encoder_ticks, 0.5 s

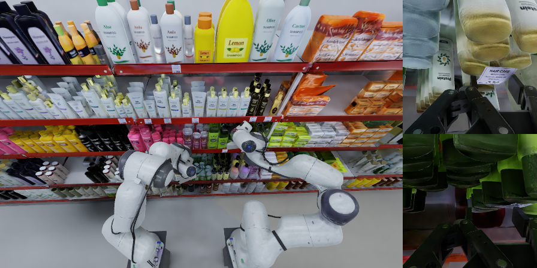R joints 84 -62 -75 -137 -121 142 72, 626 -250 505, 89 7 -45, -8 100 1, 54. L joints -31 27 8 -131 98 150 -139, 536 129 145, 58 33 -75, -40 91 9, 45. Camera -129 -18 1276, 66 -4 -75, -4 -100 1
3000,1342,1194,486,677,3669,2865,54,1698,2352,2139,560,3158,3757,471,45

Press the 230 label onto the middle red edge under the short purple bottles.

3086,1454,1272,494,751,3370,3107,55,1698,2352,2139,560,3158,3757,471,28
